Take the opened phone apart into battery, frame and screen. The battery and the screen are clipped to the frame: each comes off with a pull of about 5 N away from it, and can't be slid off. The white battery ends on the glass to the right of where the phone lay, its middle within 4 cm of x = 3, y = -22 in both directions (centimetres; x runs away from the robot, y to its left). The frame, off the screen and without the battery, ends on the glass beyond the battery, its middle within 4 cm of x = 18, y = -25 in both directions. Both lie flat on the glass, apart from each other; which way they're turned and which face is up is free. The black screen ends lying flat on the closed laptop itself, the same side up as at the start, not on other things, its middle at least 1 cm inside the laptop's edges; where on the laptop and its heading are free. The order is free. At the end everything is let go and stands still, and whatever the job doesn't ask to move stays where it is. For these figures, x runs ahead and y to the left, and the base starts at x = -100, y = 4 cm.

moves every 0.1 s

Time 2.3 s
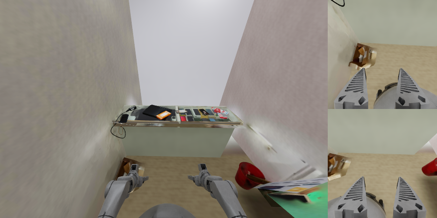C530 R564714347501587550600500498119e553610229 L452717347502588548600498500119e439610229 E500530

L508491503501505499481 E500498
L515483505502509499480
L522473507503514498491
L527468507503518498500
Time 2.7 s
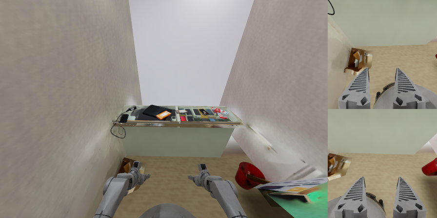C530 R564714347501587550600500498119e553610229 L460709350512586549599495485098e433609230 E500530

L527466509504519498500
L527465511504519498500
L527463512505519498500
L527463513505518498500
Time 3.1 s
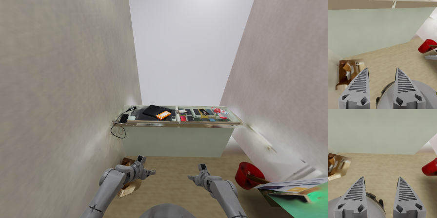C530 R564714347501587550600500498119e553610229 L473695353528583549591493459098e422606235 E500530

L528463512505518498500
L528462513505519498500
L528462513505519498500
L527462515505519498500
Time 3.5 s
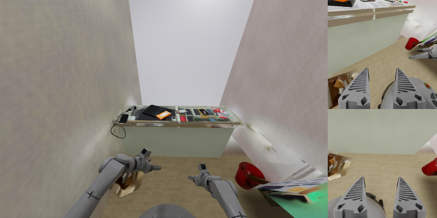C530 R564714347501587550600500498119e553610229 L486681356544579543576492436098e413601245 E500530

L528461515505519498500
L528460516506519498500
L528461516506519498500
L527462516505518498500
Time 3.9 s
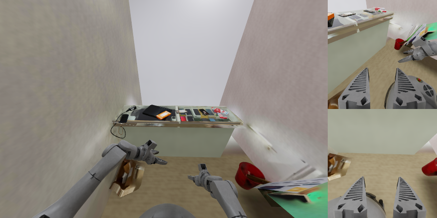C530 R564714347501587550600500498119e553610229 L499667360557575534556494417098e407595260 E500530

L527461517505518498500
L528460517506518497500
L528459517506519497500
L529460516505519498500
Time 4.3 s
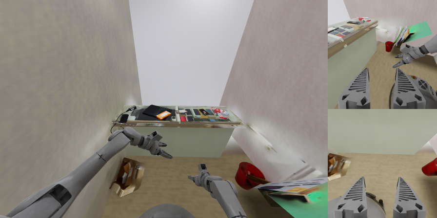C530 R564714347501587550600500498119e553610229 L511653363568571521532498405098e407588275 E500530

L523464516505515498500
L519469515505512498500
L511483509503507499500
L503492507
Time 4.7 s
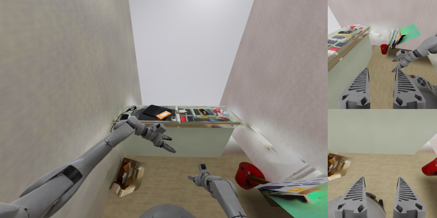C530 R564714347501587550600500498119e554610229 L518644367572568514518501402098e409583285 E500530

L500499502
hold
hold
R498493502500495499500
R496486504499490499500
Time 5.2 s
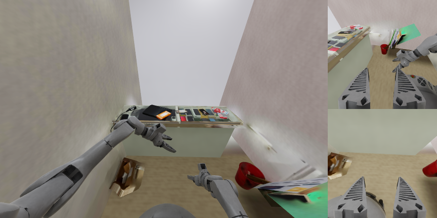C530 R562713347498587550600500503119e556610229 L518644367571568514518502402098e409583285 E500530

R496478507498485498500
R496472510499481497500
R497469512499480496500
R499469511499480496500
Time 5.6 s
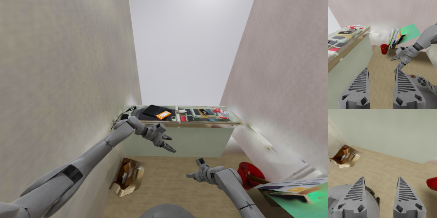C530 R558703349488588545596499528119e570611233 L518644367571568514518502402098e409583285 E500530

R499468513499480496500
R499469513499480496500
R498468513499480497500
R498468513499480497500
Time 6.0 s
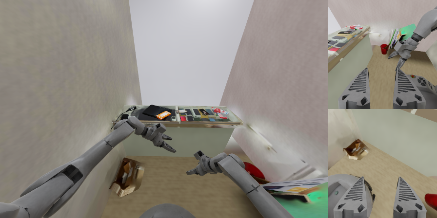C530 R555692351478590538584497555119e587607242 L518644367571568514518502402098e409583285 E500530

R498468514499480497500
R498467515500480497500
R497465516500480497500
R496466515500480497500
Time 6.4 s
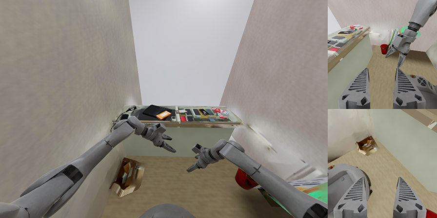C530 R552681353471592528564497577119e601599255 L518644367571568514518502402098e409583285 E500530

R497465518500481497500
R498465518500481497500
R498464519501481497500
R498464520501480497500
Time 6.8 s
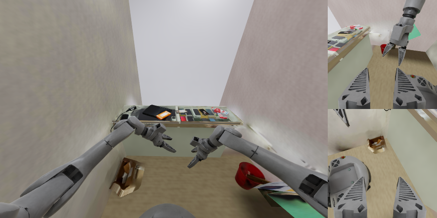C530 R549670356468593516540498592119e608590269 L518644367571568514518502402098e409583285 E500530

R497464519501480497500
R497463520501481497500
R495464518500481498500
R494464518500480498500e502468536
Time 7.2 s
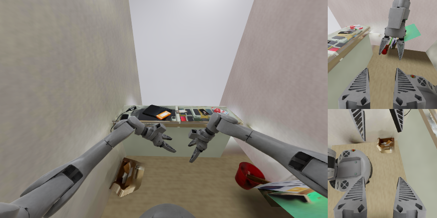C530 R547659359468594504512500599119e609581281 L518644367571568514518502402098e409583285 E500530

R492465518501480498500e500466536
R495459523502481498500
R494465517501483499500
R493473513501486499500
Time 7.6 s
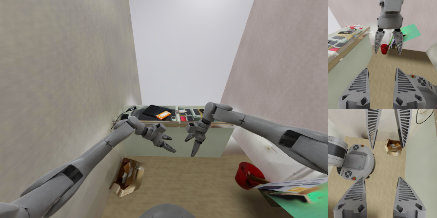C530 R546648363470595495487501599119e608570293 L518644367571568514518502402098e409583285 E500530

R496480512501493500500
R498487510
R499496503
R498499499
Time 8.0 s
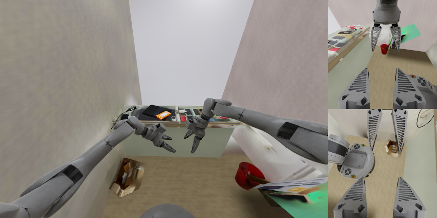C530 R545644366470595495483500599119e608565296 L518644367571568514518502402098e409583285 E500530

R498499499
R498499499
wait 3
B505499499
B509498499
B514497500
B518496500
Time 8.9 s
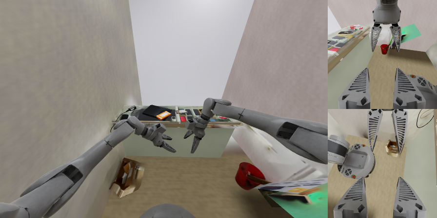C531 R550648365470595495484500599119e612569295 L523647367572568513517502401098e413586286 E500530

B521496500
B522495500
B522495500
B522495499
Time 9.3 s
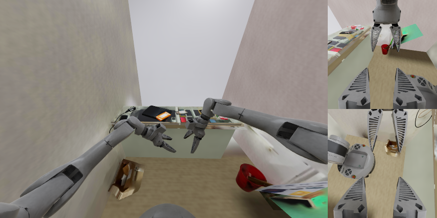C530 R546643366470595495483500598119e609565297 L519643368571568514518502402098e410582285 E500530

B522495499
B521494500
B521494500
B521494500
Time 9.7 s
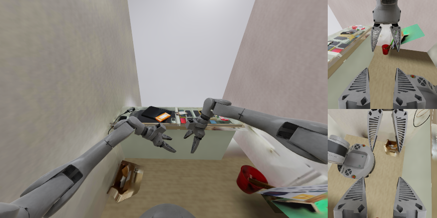C530 R546645364470595495483500599119e608567295 L519645366571568514518502402098e409584283 E500530

B521495500
B522495500
B522495500
B522495500
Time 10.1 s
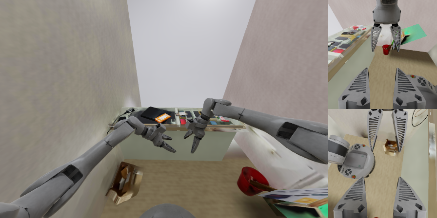C530 R546645367470595495484500599119e608567297 L519645369572568514517502401098e409584287 E500530

B522494500
B521494500
B521494500
B521495500
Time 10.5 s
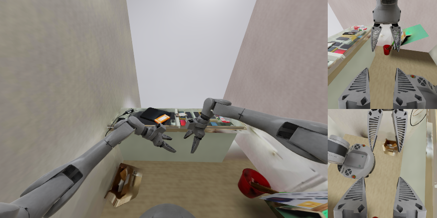C531 R546642363470595495483500599119e609563293 L519641364571568514518502402098e410580281 E500530

B521495500
B522495500
B522495500
B522494500
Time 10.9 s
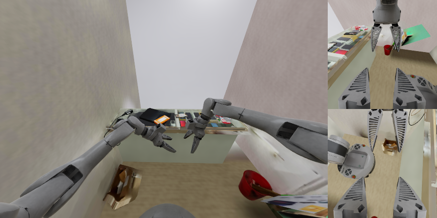C530 R543640370470595495483500599119e606562301 L516640372571568514518502402098e407579289 E500530

B522494500
B522494500
B521495500
B521495500
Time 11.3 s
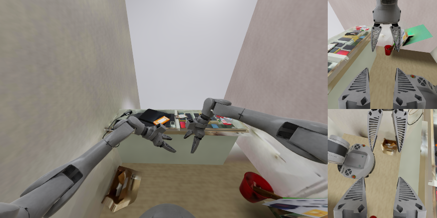C529 R546640368470595495483500599119e609562298 L519640370572568514517502402098e410579288 E500530

B521495500
B521495500
B522494500
B522494500
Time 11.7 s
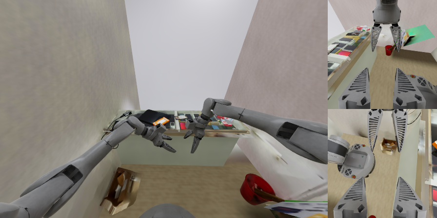C530 R545644367470595495484500599119e607566297 L518644369572568514517502401098e408583287 E500530

B522494500
B522494500
B522495500
B521495500
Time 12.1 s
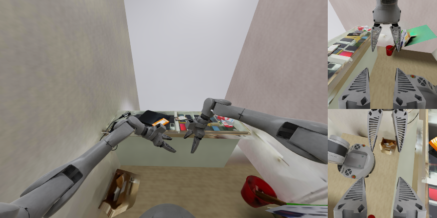C530 R544643366470595494483500598119e607564297 L516642367571568515518502402098e408581284 E500530

B521495500
B521495500
B521495500
B522495500
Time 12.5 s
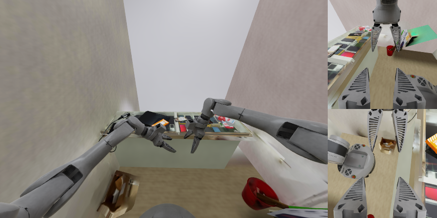C530 R548645363470595495483500599119e611567294 L521645365571568514518502402098e412584282 E500530

B522494500
B522494500
B522494500
B522494500
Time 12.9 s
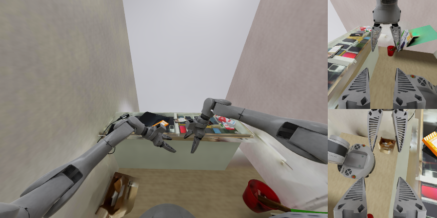C530 R542644362470595495484500599119e604565292 L515644364572568513517502401098e405583283 E500530

B521495500
B521495500
B521495500
B521495500
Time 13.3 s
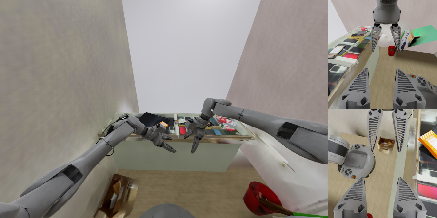C530 R546643370470595494482500598119e610564301 L519642371571568515519502402098e411581287 E500530

B522495500
B522494500
B522494500
B522494500
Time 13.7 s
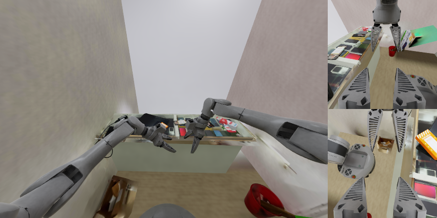C530 R546642368470595494482500598119e610563299 L519641370571568515518502402098e411580286 E500530

B521494500
B521495500
B521495500
B521495500
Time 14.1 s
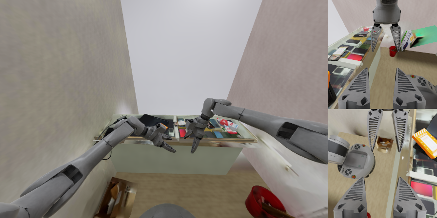C530 R546642368470595494482500598119e609563298 L518641369571568515518502402098e410580286 E500530

B522495500
B522495500
B522495500
B522494500
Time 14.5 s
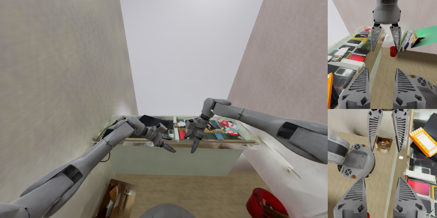C530 R544646366470595495483500599119e607568297 L517646368572568514518502402098e408585286 E500530

B522494500
B521494500
B521494500
B521495500
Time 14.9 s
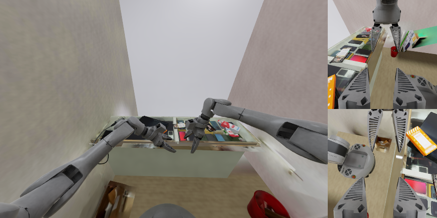C530 R543646366470595495483500599119e606568296 L516646367571568514518502402098e407585285 E500530

B521495500
B522495500
B522495500
B522495500
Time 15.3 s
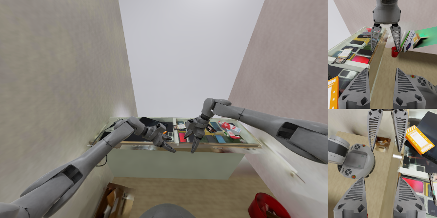C529 R544642367470595495483500599119e607563298 L517642369571568514518502402098e408581287 E500530

B522494500
B522494500
B521494500
B521494500
